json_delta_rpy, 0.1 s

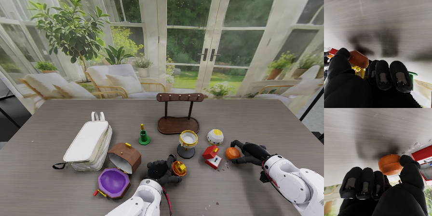R 497 -339 15, 17 60 -78, -96 28 1, 55, tips -34 -113 210, -19 -181 206, -10 -118 108, 4 -116 107, 15 -113 96. L 418 -56 10, 14 -73 -67, 98 21 -3, 57, tips -34 122 201, -18 185 195, -8 128 111, 4 125 96, 20 119 86. Camera 167 -8 616, 73 1 -68, 2 -100 0

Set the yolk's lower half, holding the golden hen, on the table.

{"right": {"position": {"x": 0.8, "y": 0.1, "z": -2.7}, "grip": 0.20}, "left": {"position": {"x": 0.1, "y": -0.2, "z": -2.7}, "grip": 0.22}}
